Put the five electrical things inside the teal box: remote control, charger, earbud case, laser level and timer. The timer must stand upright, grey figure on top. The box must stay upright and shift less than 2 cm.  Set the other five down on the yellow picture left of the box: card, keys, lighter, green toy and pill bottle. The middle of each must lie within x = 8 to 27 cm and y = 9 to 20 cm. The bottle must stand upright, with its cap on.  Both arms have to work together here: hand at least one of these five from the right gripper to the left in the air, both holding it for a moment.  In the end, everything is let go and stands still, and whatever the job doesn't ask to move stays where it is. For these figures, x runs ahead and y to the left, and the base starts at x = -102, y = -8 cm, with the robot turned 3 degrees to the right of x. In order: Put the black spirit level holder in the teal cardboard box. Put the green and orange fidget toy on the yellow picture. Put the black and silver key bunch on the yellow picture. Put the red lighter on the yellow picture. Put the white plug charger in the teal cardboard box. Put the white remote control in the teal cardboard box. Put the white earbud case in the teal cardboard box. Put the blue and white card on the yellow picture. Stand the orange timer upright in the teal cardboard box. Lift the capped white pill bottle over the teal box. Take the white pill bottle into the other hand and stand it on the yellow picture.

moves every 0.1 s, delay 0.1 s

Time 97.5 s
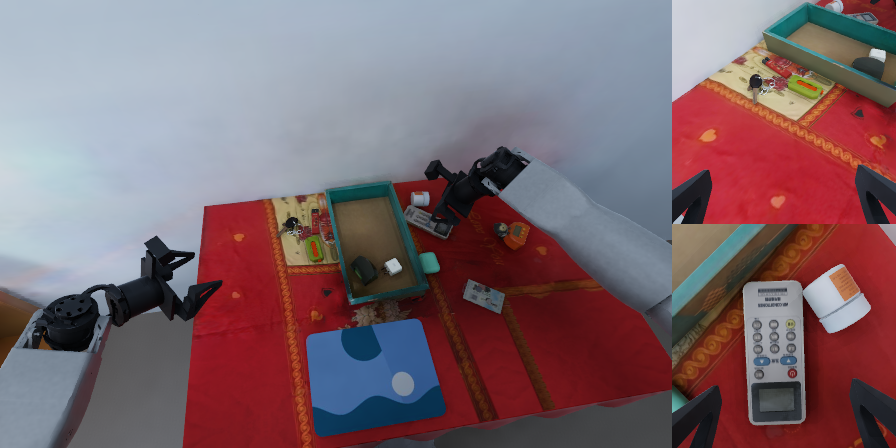C557 R560678377467592522553499585080e627618269 L431650323560550563573499431089e399631181 E492556

R497508499
R500506499
R500503498
R499501498
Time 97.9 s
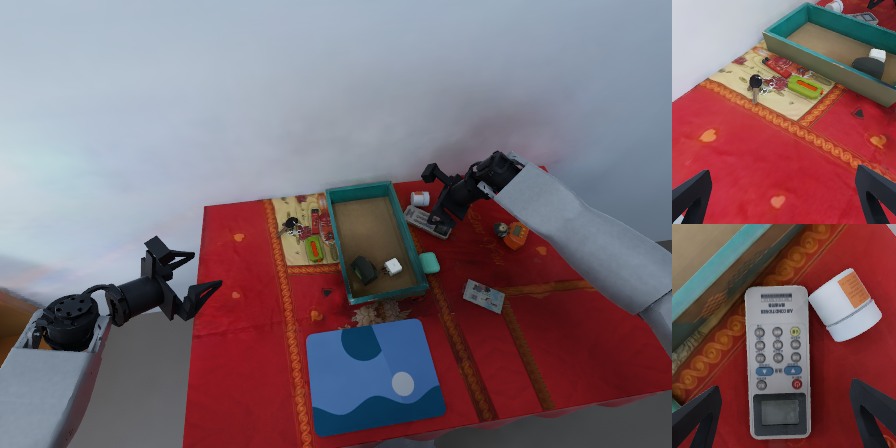C557 R559680377466591522553499585080e626619269 L431650323560550563573499431089e399631181 E492556

R499501499
R499501499
hold
R498499499
R499499499
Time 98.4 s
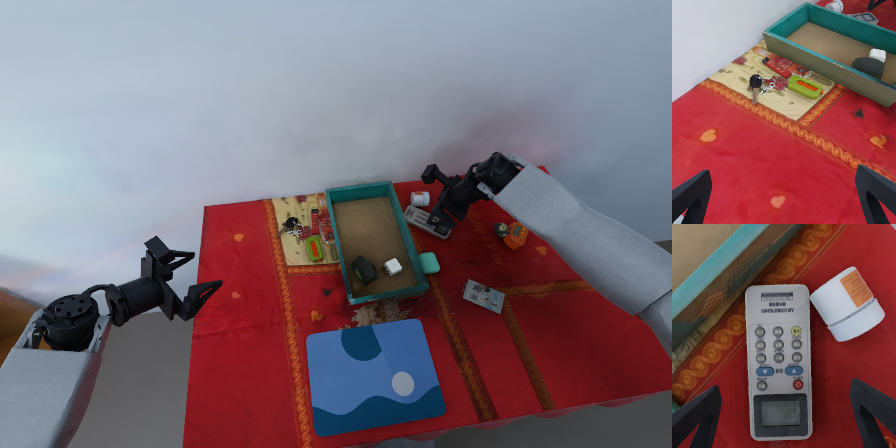C557 R559681377466591522553499585080e625620269 L431650323560550563573499431089e399631181 E492556

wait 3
R500498500
R500498500
hold
R498500501
R496503502
R492513502
R490522503
R492526501
R495525501
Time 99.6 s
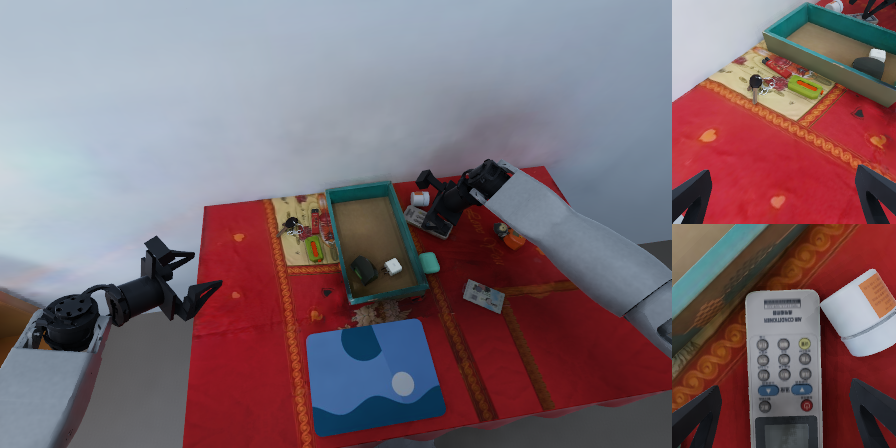C557 R556687377465591522553500585080e622622269 L431650323560550563573499431089e399631181 E492556

R499516501
R502508500
R501501500500499500460
R501499501500499500460
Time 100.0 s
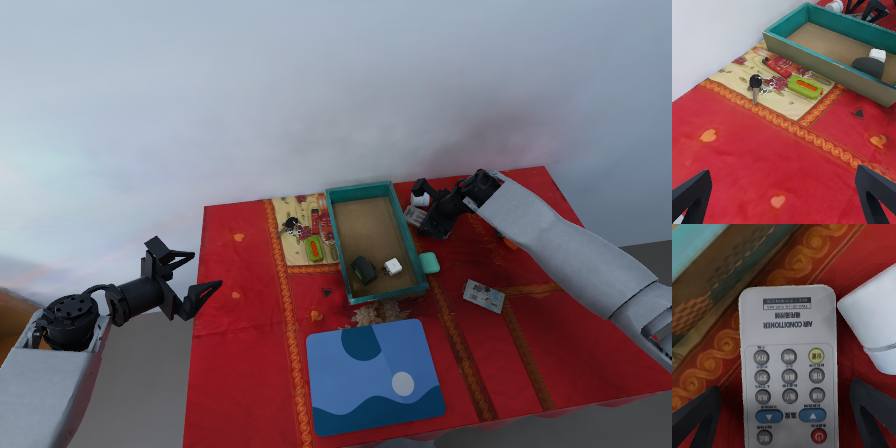C557 R555693377465591521553500585073e619624269 L431650323560550563573499431089e399631181 E492556

R501498501500500500473
R502498500500500500487
R502498501500500500487
R502498501500500500487
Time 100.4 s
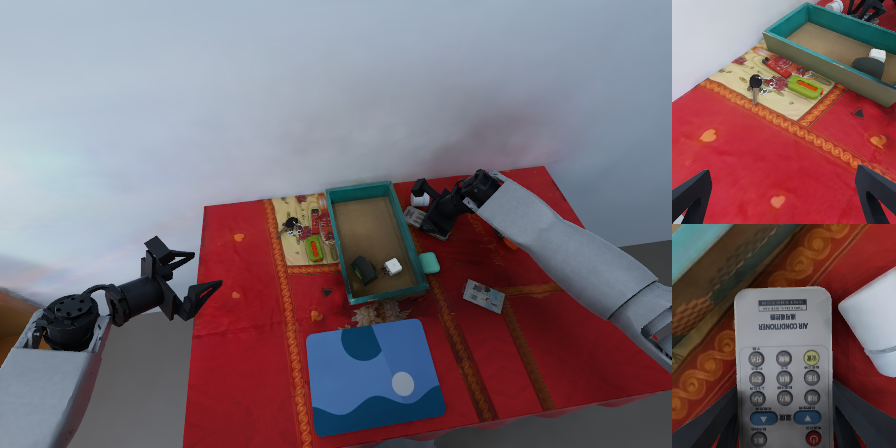C557 R555694377465591521552500585053e619624269 L431650323560550563573499431089e399631181 E492556

R501498501
R501498501
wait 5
R502498499
R503496498
R505491495
R508487493
R509475493
R507464495
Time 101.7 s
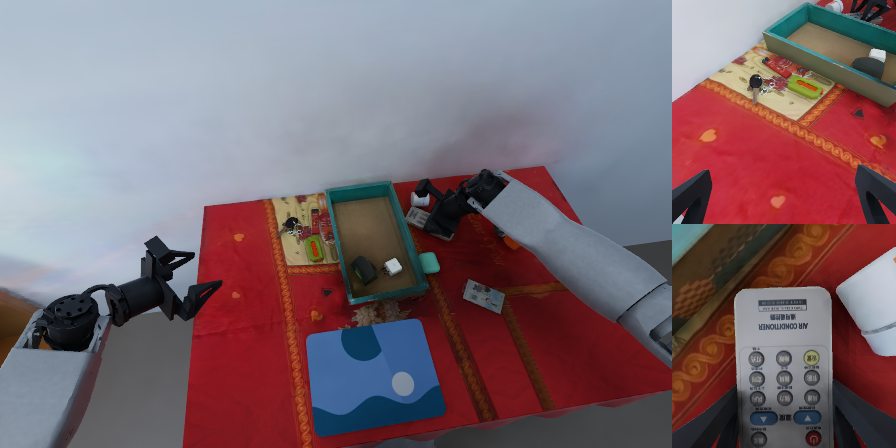C557 R558692376466592521552500585053e622623268 L431650323560550563573499431089e399631181 E492556

R503456498
R501453501
R498458501
R497463502
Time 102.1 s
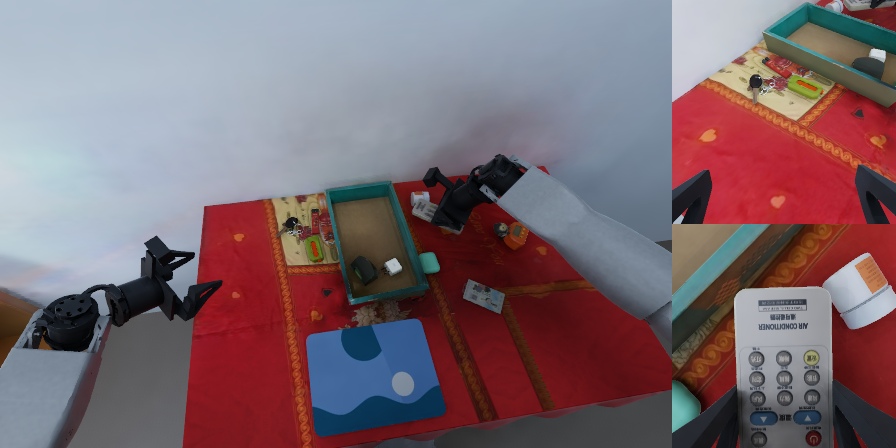C557 R559678374466592520553501585053e628618268 L431650323560550563573499431089e399631181 E492556

R486474497501491500490
R475482492501484500490
R458485488501474501490
R446487485501468501490
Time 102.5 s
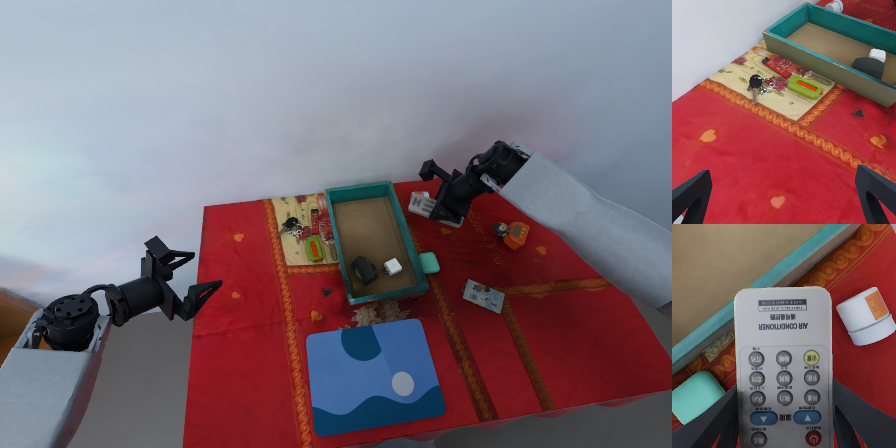C557 R553671371463592514539501592053e629614272 L431650323560550563573499431089e399631181 E492556

R438489485502467501490
R433489487503470502490
R439495487501477502490
R447501487501483501490
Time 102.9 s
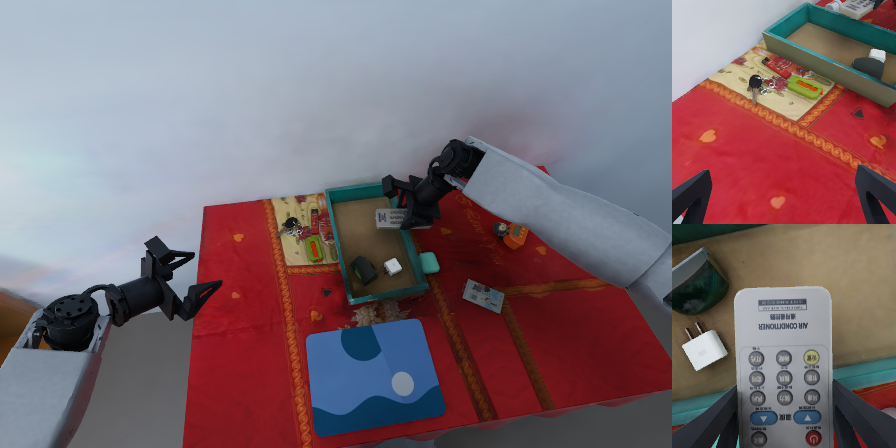C557 R531670364460591498496501600053e622612282 L431650323560550563573499431089e399631181 E492556

R464508491501491501490
R474512492500495501490
R488514496
R495511499
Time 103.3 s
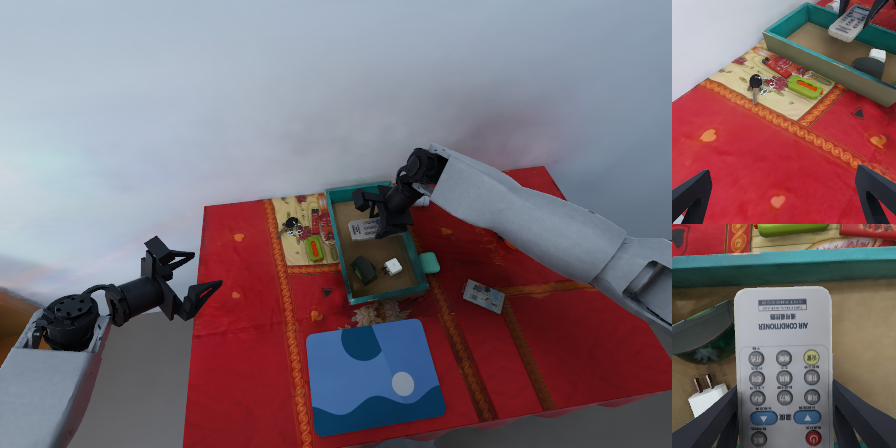C557 R517674361460591493484500599053e614614286 L431650323560550563573499431089e399631181 E492556

R498507498
R498504498
R498501498
R496499498
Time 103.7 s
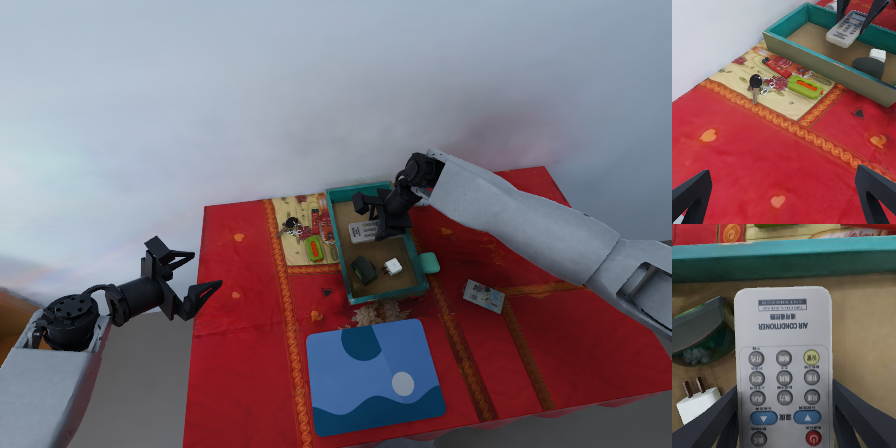C557 R518677361460591493484500599053e612615286 L431650323560550563573499431089e399631181 E492556

R496498498
R496497498
R497498498
R497498498
R497498499
R498498499
R499498499
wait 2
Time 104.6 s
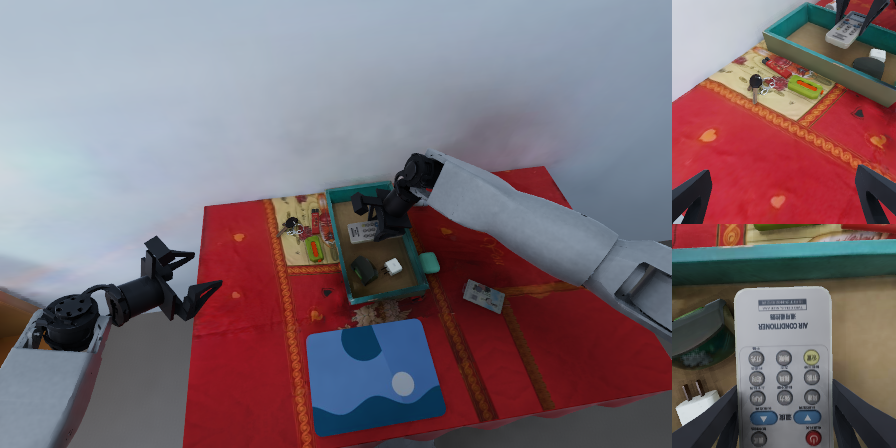C557 R517678361460591493484500599053e612615286 L431650323560550563573499431089e399631181 E492556

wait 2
R500503500
R499507499
R498520498
R498531498
R499530497
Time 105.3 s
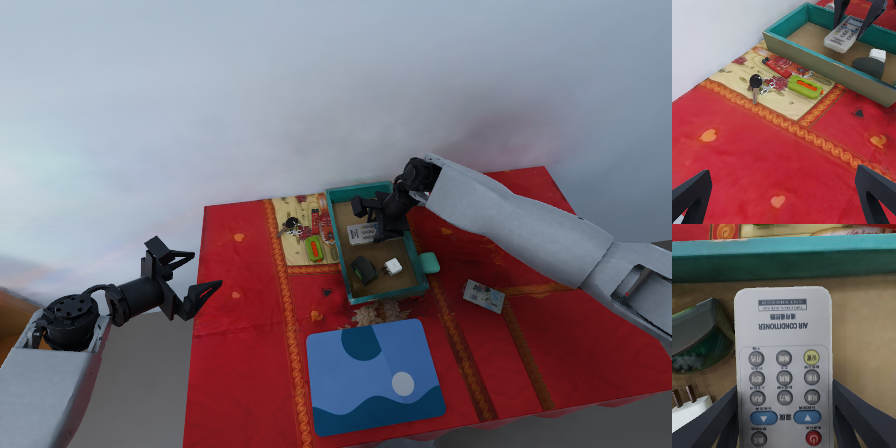C557 R517682361459591494484499599053e611617285 L431650323560550563573499431089e399631181 E492556

R498524496
R499511499
R498503501
R498498502500500500514
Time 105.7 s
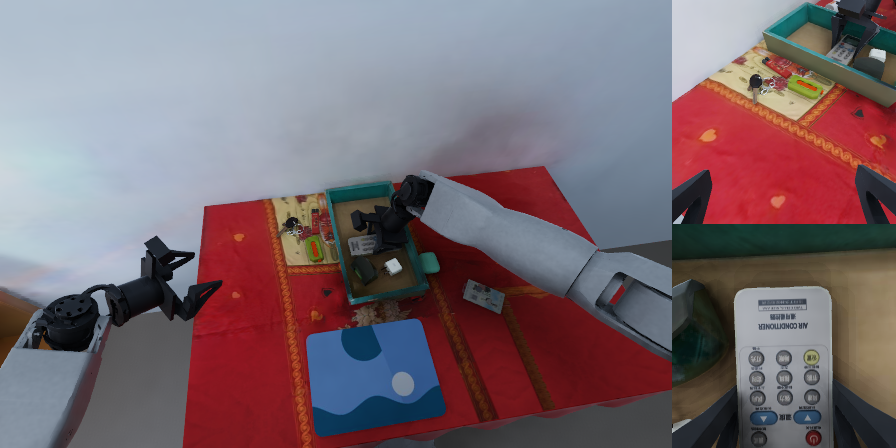C557 R518693360460591493484501599053e608620283 L431650323560550563573499431089e399631181 E492556

R498497502500500500514
R498497501501500500511
R499496501
R500497501
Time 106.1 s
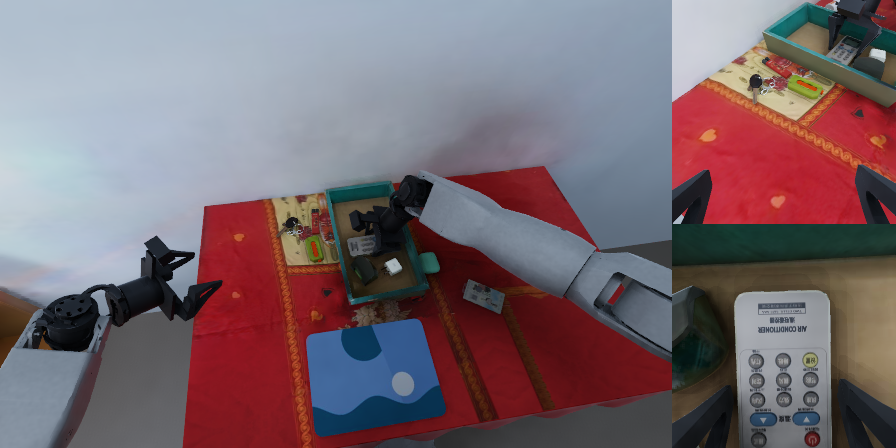C557 R517693360460591493484501599065e608620283 L431650323560550563573499431089e399631181 E492556

R501498501
R500498501
R500498501
R500497501
R500497501
R500498501
hold
R500498500
R500498500
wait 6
R500491500
R501485500
R507468498
R515457497500499499500
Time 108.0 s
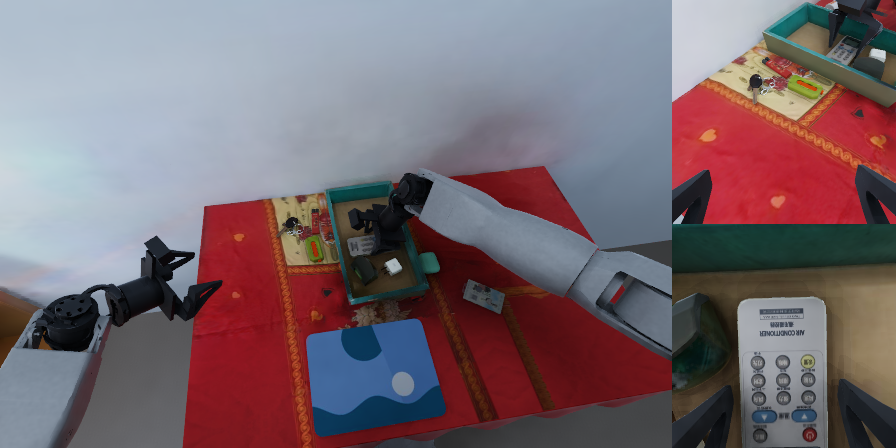C557 R516689359460591493484500599065e610619284 L431650323560550563573499431089e399631181 E492556

R534458491501499495519
R548466488502499493519
R561482479502499491511
R569494476502499489500
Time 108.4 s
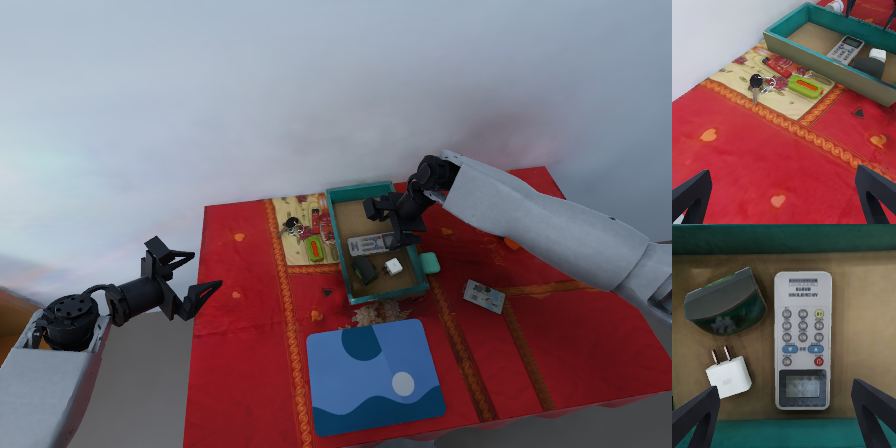C557 R527673355465594494481499598082e622611282 L431650323560550563573499431089e399631181 E492556

R563504476501499491500
R553510476499499494500
R534515483499500497500
R518518487
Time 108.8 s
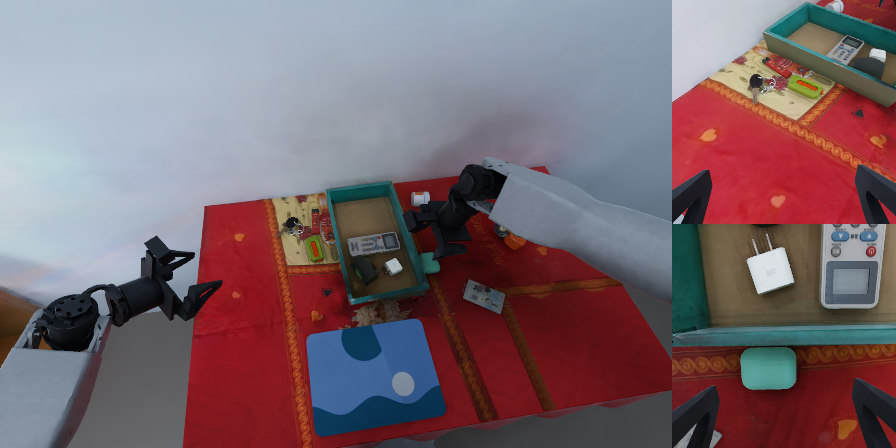C557 R551674349475597496482499598082e637604274 L431650323560550563573499431089e399631181 E492556

R505517491
R502516494
R500510496
R499507497
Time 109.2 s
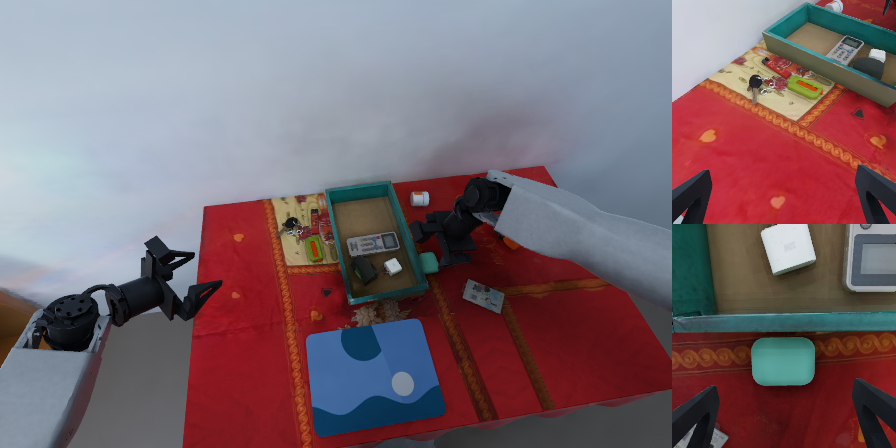C557 R553679346476597496481499598082e639605271 L431650323560550563573499431089e399631181 E492556

R499504496
R499503496
R499503497
R499502497
R499502497
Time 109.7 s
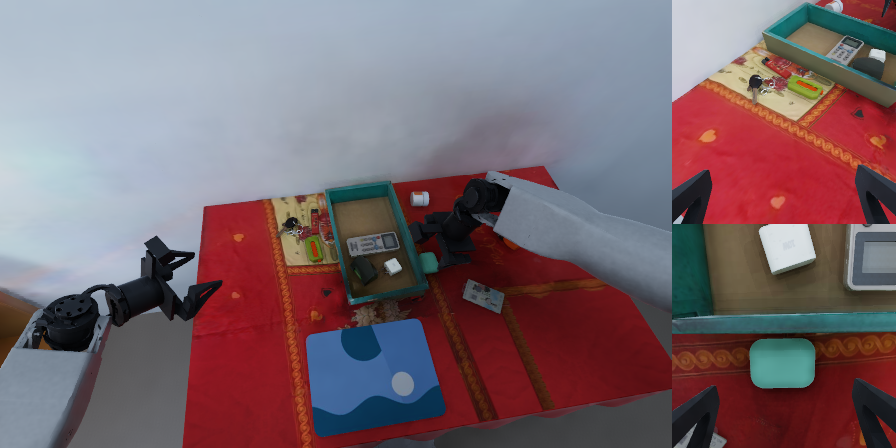C557 R553680346475597496481499598082e638605271 L431650323560550563573499431089e399631181 E492556

R499501497
hold
hold
hold
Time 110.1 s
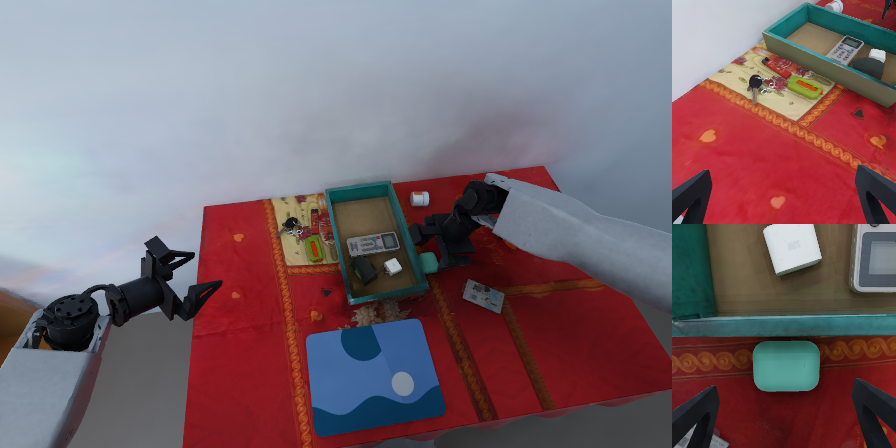C557 R553681346475597496481500598082e638606271 L431650323560550563573499431089e399631181 E492556

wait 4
R500502500
R500506501500501500500
R500517501500502500500
R500526500
R500528497
R499524497
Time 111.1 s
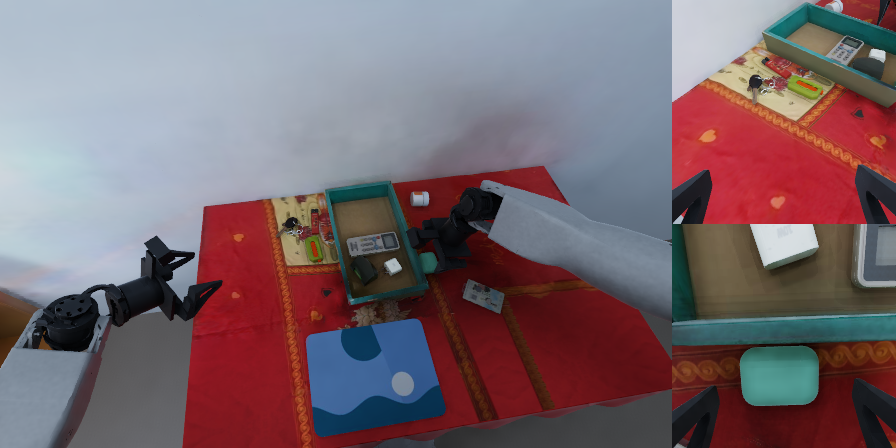C557 R553688347475597497483499598082e636608271 L431650323560550563573499431089e399631181 E492556

R499512499
R500505501
R500500501500501499460
R500499501500501499460
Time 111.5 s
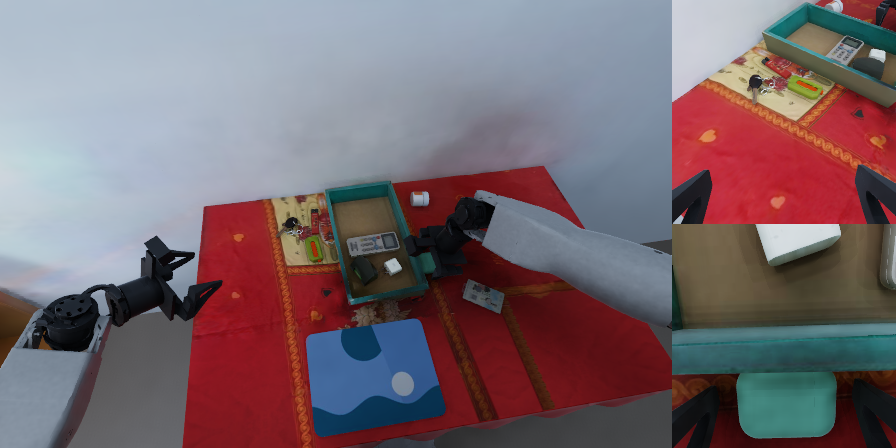C557 R552694346475597496483500598076e634610270 L431650323560550563573499431089e399631181 E492556

R500498500500500500473
R500498500500500500487
R501498500500500500487
R501498501500500500487
R501498501
R501498500
R501498500
R500498501
R499498500
hold
hold
hold
R500498500
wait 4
R501497500
R502495500
R504487501
R506480501
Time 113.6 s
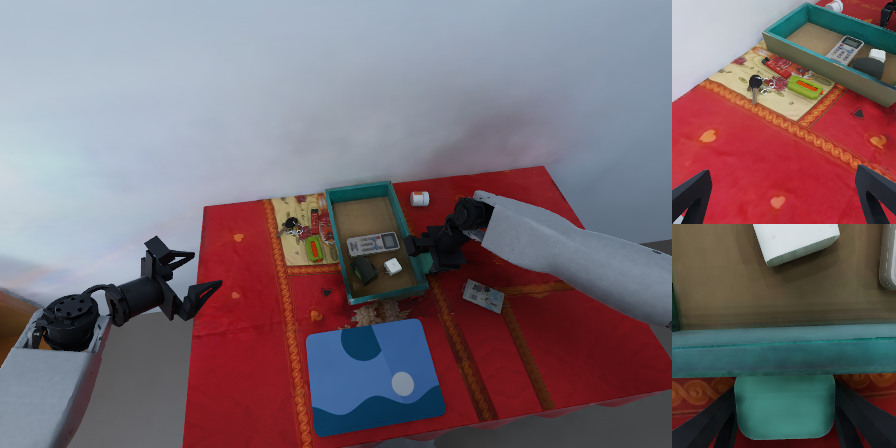C557 R553694346476597496483500599056e635610270 L431650323560550563573499431089e399631181 E492556

R505465501
R503453504
R502454506
R503462505
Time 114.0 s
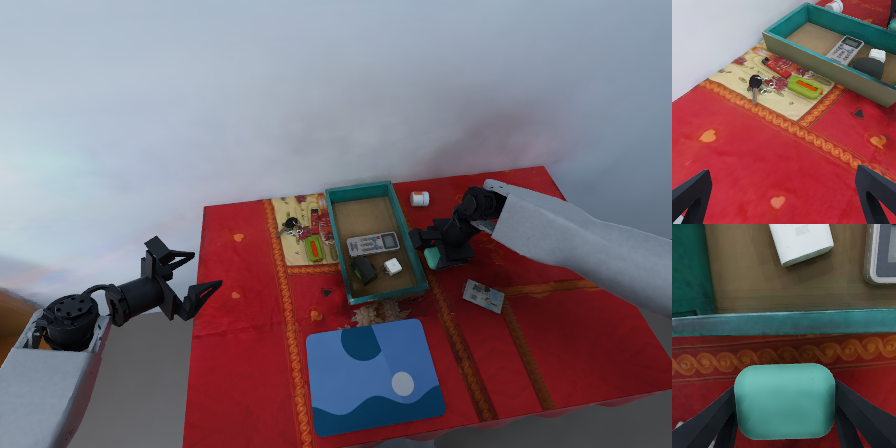C557 R554682345476597496482500598056e638606270 L431650323560550563573499431089e399631181 E492556

R498479505
R493489508
R479493520
R468493529
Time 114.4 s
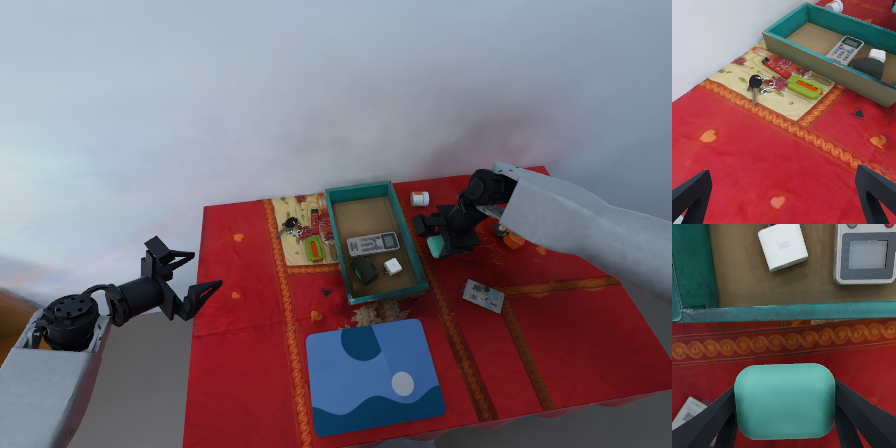C557 R553674348476597496483500599056e638603273 L431650323560550563573499431089e399631181 E492556

R456491539
R465490529
R462490531
R477494523
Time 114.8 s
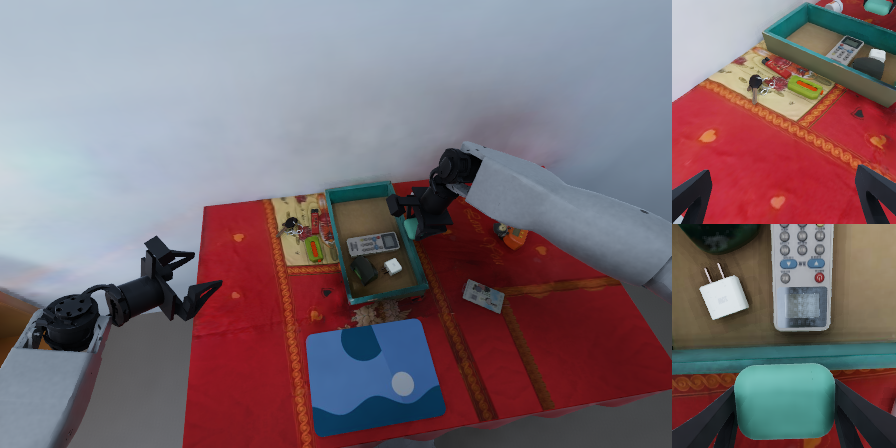C557 R540673360475597496483500598056e626607283 L431650323560550563573499431089e399631181 E492556

R470495532
R475493522
R466491530
R474493521
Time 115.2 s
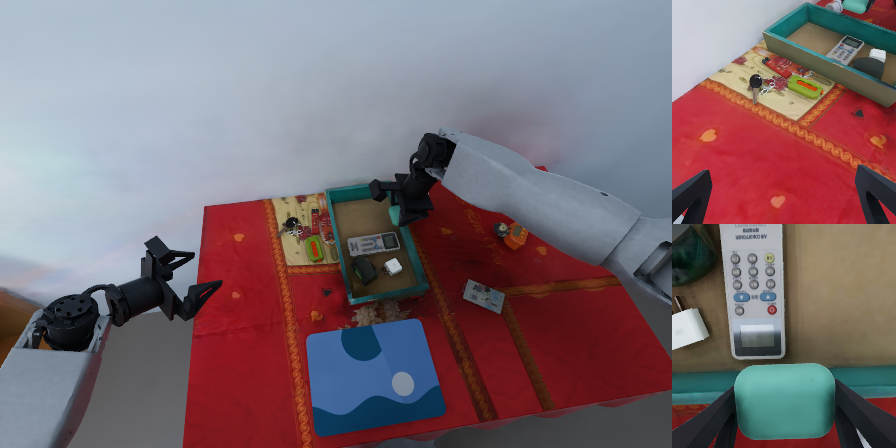C557 R531673369476597495483501599056e615608291 L431650323560550563573499431089e399631181 E492556

R472496526
R470499526
R476507523
R479511514
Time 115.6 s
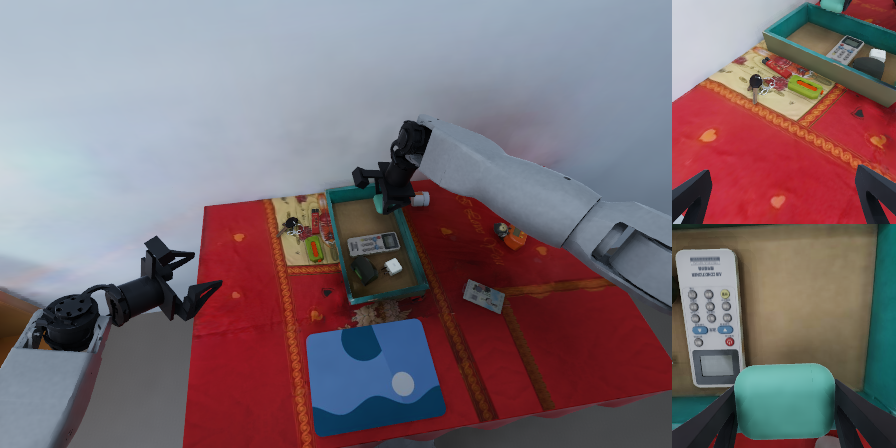C557 R522673379476597496484500599056e603608297 L431650323560550563573499431089e399631181 E492556

R489521504
R497529501
R502533499
R501535497
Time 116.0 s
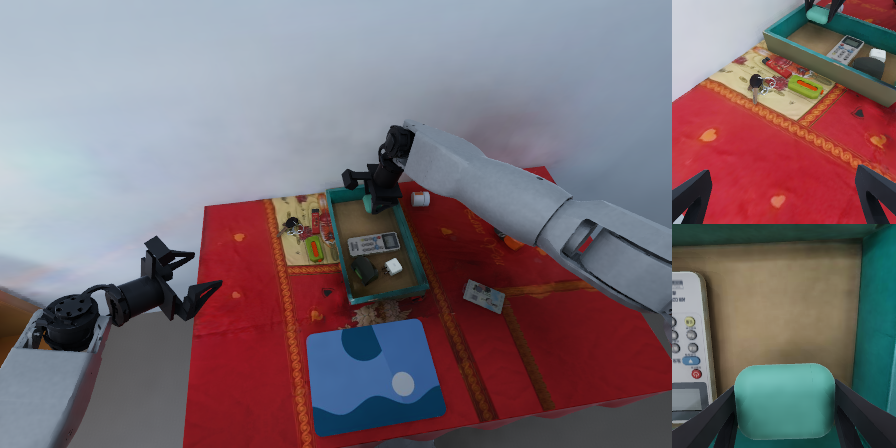C557 R518681382475597497483499599056e595610299 L431650323560550563573499431089e399631181 E492556

R499526497e487511494
R496516497
R496508498
R497503499
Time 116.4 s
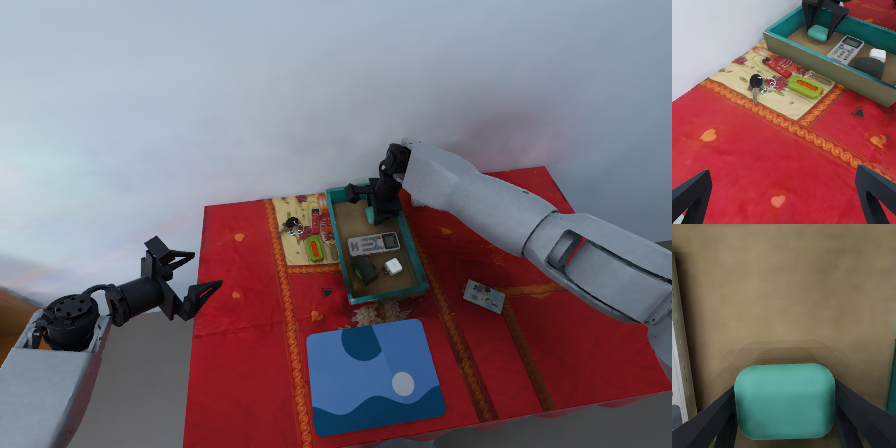C557 R520692381477597496483500599056e592614297 L431650323560550563573499431089e399631181 E492556

R498499501500500500514
R499498501500500500514
R499498500500500500512
R499497501
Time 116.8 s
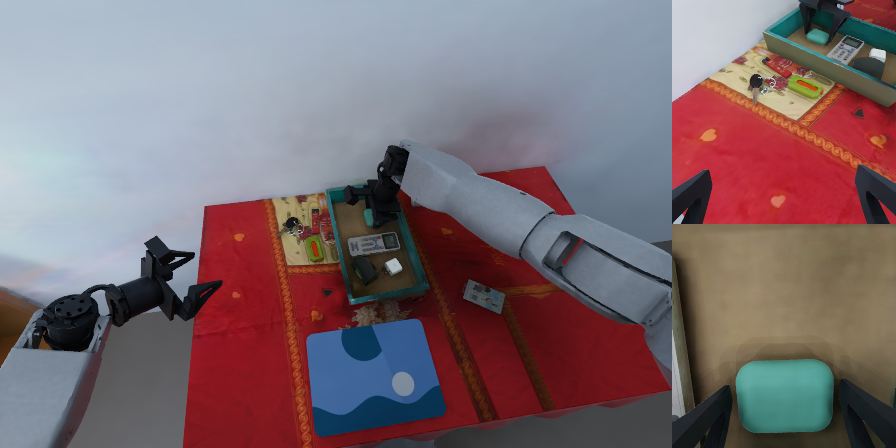C557 R519692381477597496483500598067e591615296 L431650323560550563573499431089e399631181 E492556

R499497501
R499497501
R499498500
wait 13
R501492500
R501485500
R509471495500501500500
R517459491501503499500
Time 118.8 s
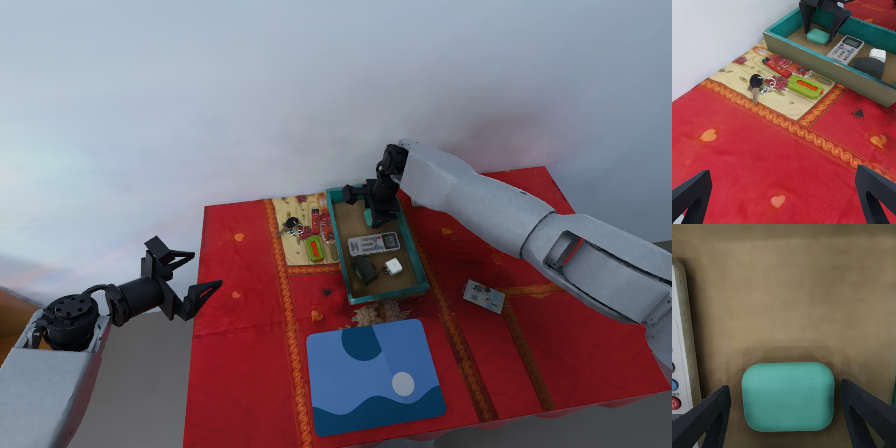C557 R518690380477597495482501598068e593614296 L431650323560550563573499431089e399631181 E492556

R534460483501507497515
R532478486500506497515
R539484477499508497509
R546492464499512495500
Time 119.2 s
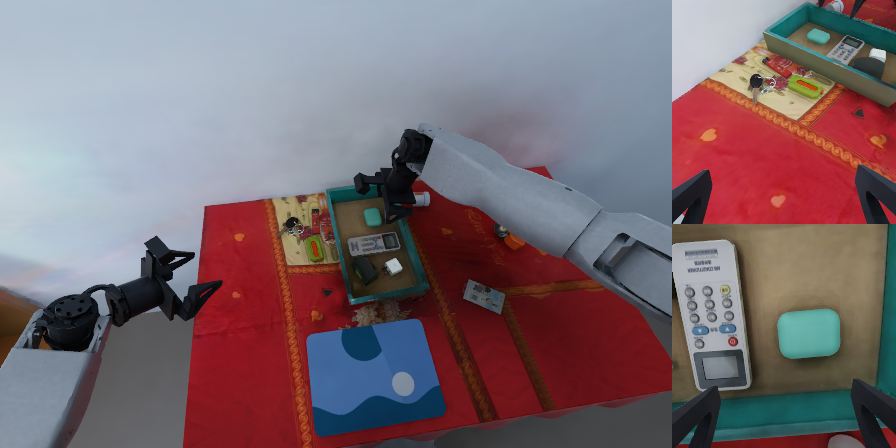C557 R527676376479598498490499600081e608611293 L431650323560550563573499431089e399631181 E492556

R555494449499514494500
R566500448498517493500e561496454
R571502448499518492500e559494450
R571504445498518492500e553500442
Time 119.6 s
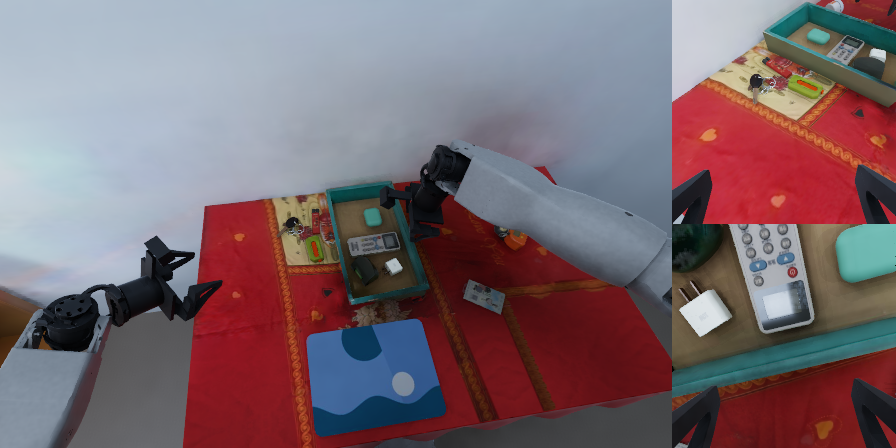C557 R543673359485599500509501600082e624610281 L431650323560550563573499431089e399631181 E492556

R568504442498517492500e518546411
R565503440498518492500e496565396
R572503429498522492500e487572379
R582509420497524491500e489568370
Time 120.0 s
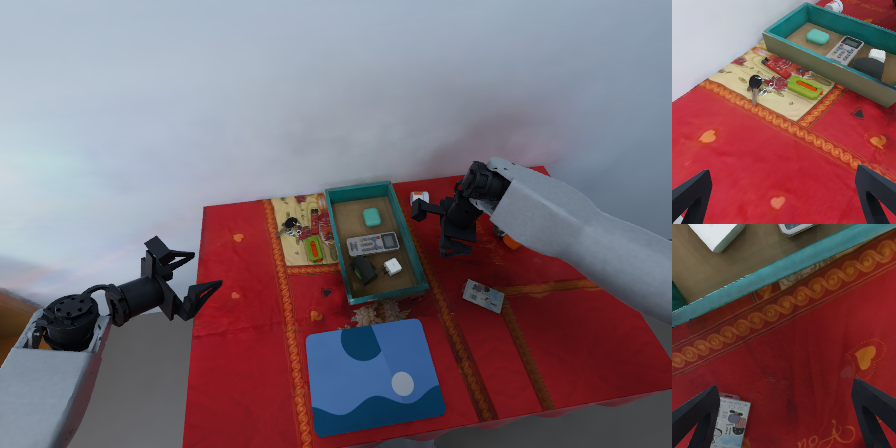C557 R558673350490600502521500598082e633614267 L431650323560550563573499431089e399631181 E492556

R596512413497527490500e492561361
R598519418497527489500e493553366
R597525422497526490500e493546373
R590528428497524490500e491541384
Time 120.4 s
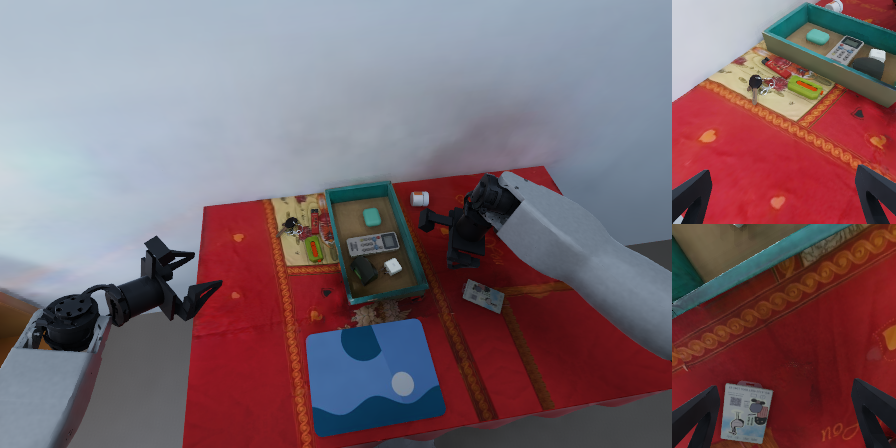C557 R562673343492600502526500597082e631623255 L431650323560550563573499431089e399631181 E492556

R581531435496521491500e489536395
R572530442496519492500e489530408
R561527450497516493500e490524423
R549522457497513494500e492517438
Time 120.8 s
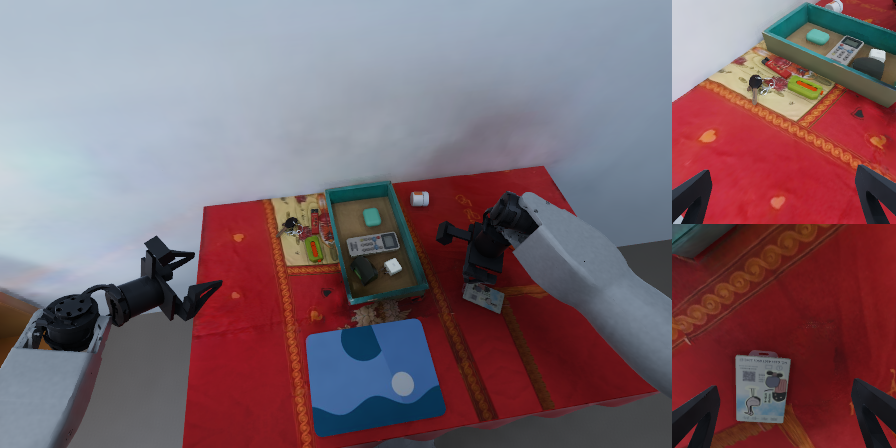C557 R573677335495600503536499593082e630629241 L431650323560550563573499431089e399631181 E492556

R536518465497509495500e494511453
R522512475497505497500e496506470
R506507486
R497500496
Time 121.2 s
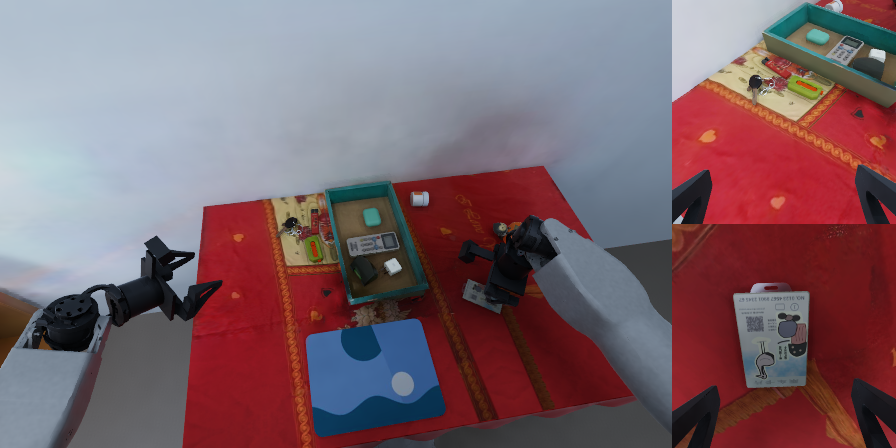C557 R585683325501600500545499589082e628633227 L431650323560550563573499431089e399631181 E492556

R499497501
R500497501
R500497501
R500497500
R500498500
R500498500
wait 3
R500501500
R500502499
R500506498
R500509498
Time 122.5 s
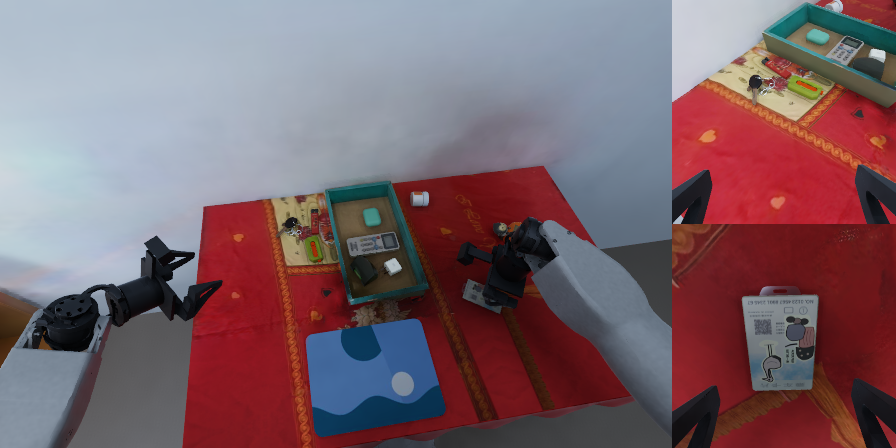C557 R584683325501600500544499590082e627634226 L431650323560550563573499431089e399631181 E492556

R499511498
R500512497e487508492
R500509498e487508493
R498507497
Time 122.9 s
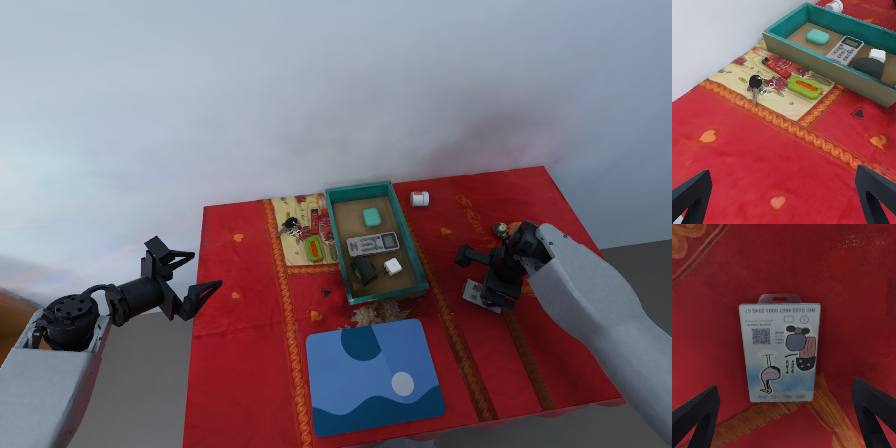C557 R584686325500600501544499590082e625635225 L431650323560550563573499431089e399631181 E492556

R499504497
R501501498
R502501498
R501501498
R501500498
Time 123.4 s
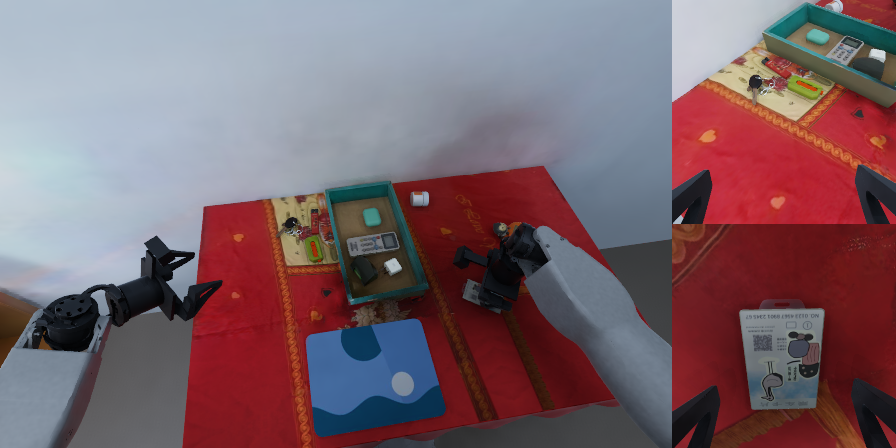C557 R583687325500600501544499590082e622637224 L431650323560550563573499431089e399631181 E492556

hold
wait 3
R500503500
R500507501500501500500
R500515500
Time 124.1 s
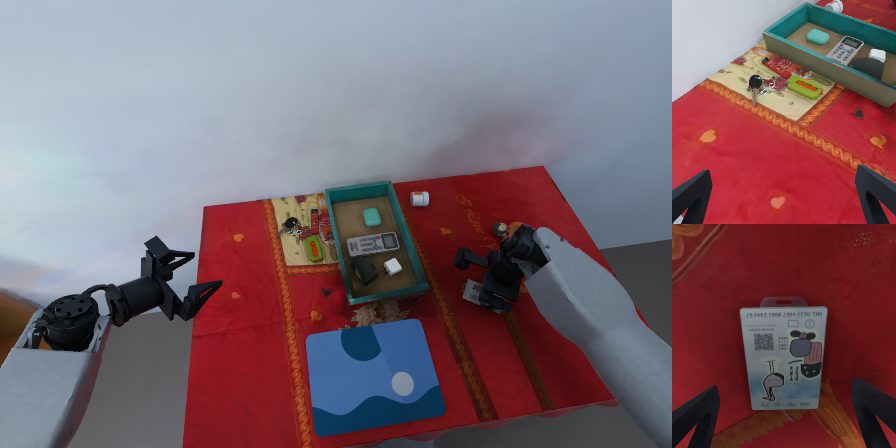C557 R584688325500600500544499590082e622637224 L431650323560550563573499431089e399631181 E492556

R498519500e481510492
R498516499e481510492
R497512498
R497506499
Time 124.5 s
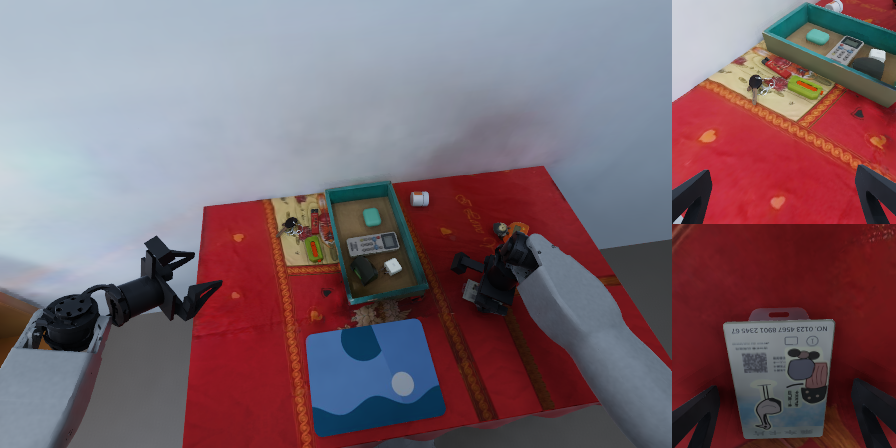C557 R584695325501600500545500589082e617640222 L431650323560550563573499431089e399631181 E492556

R500504500
R500504500
R500504500e492503496
R500504500501501500465e492503496
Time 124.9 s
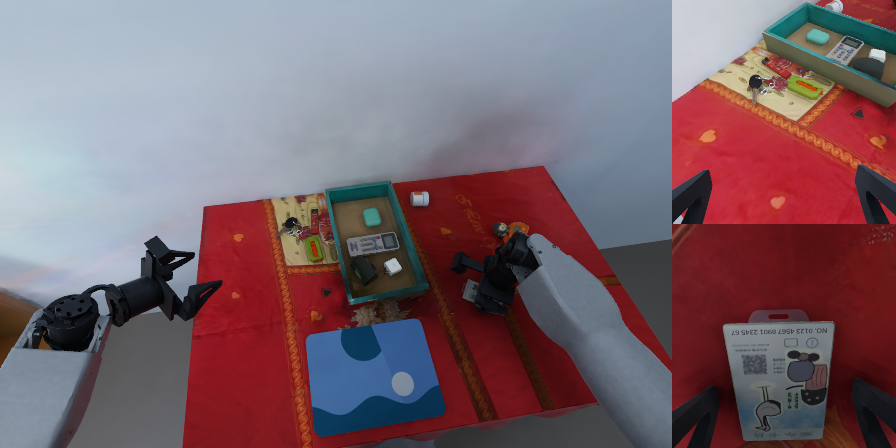C557 R584695325500600500545500589082e616641222 L431650323560550563573499431089e399631181 E492556

R499504499501501500465
R500500500500500500477 B500500500
R500500500500500500493
R500500500500500500493
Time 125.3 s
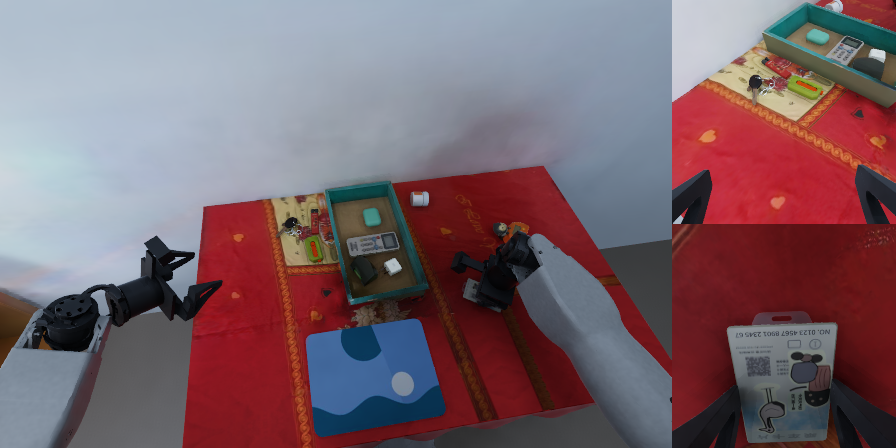C557 R583695325499600501545500589055e615641222 L431650323560550563573499431089e399631181 E492556

R500500500500500500493
R500494500
R500487500
R500470500
R500457501
R491450506502492499490
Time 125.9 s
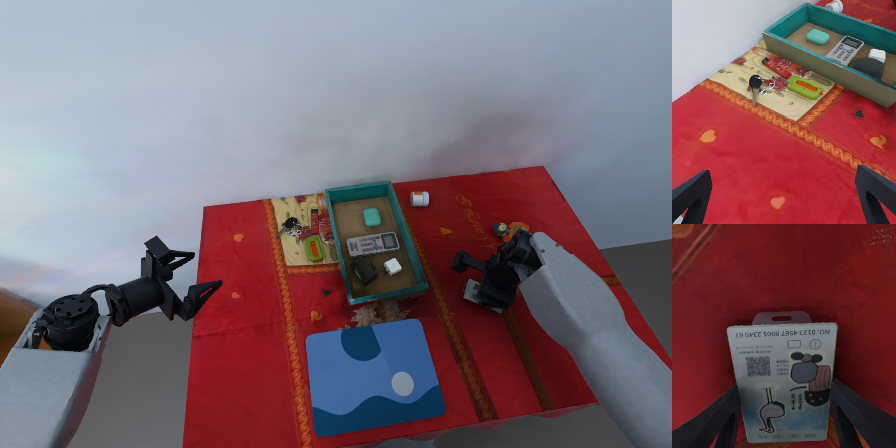C557 R583690324498600499546502589055e617640223 L431650323560550563573499431089e399631181 E492556

R482451510502486499490
R462464515502475500490
R451477519502467500490
R440486520501463501490e495490552
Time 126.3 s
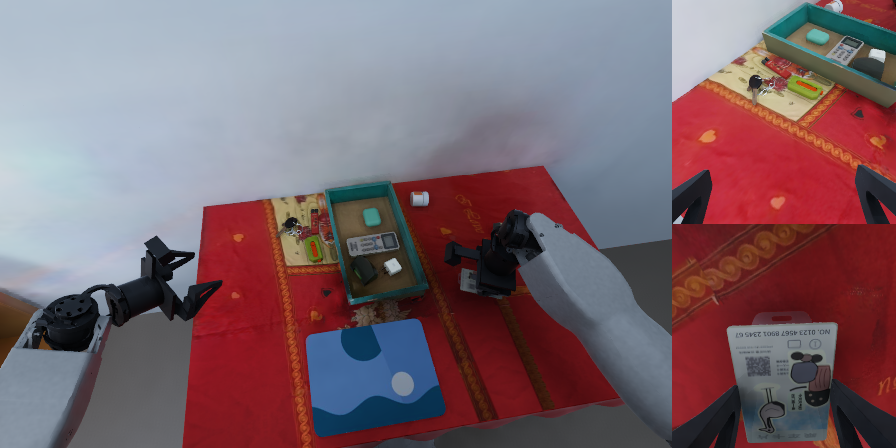C557 R573677326500600500521500598055e622636232 L431650323560550563573499431089e399631181 E492556

R437489521501463501490e494487557
R440489523502461500490e491485559
R438488526503458499490e484485562
R429488527502454500490e474486566
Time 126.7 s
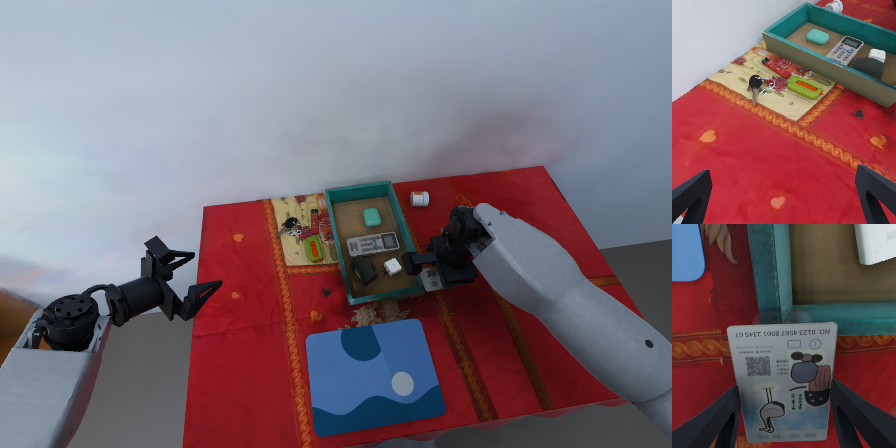C557 R552677330499600499478501598055e619634247 L431650323560550563573499431089e399631181 E492556

R420488527502451500490e465485569
R411488529502449500490e455484572
R402487530502446501490e445482575
R396487532502445501490e437478577
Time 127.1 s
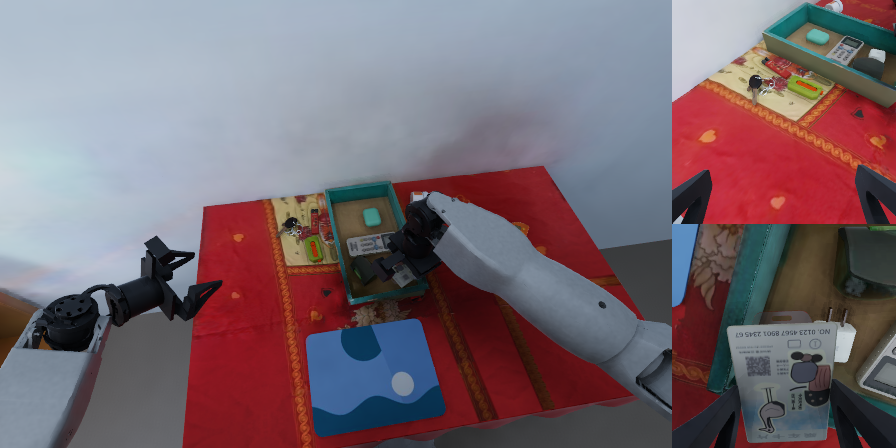C557 R533677336500600499440501580055e612632263 L431650323560550563573499431089e399631181 E492556

R391486533502443500490e428474578
R389486533502444500490e423470576
R387485532502444500490e418465573
R384484533502443500490e411460570
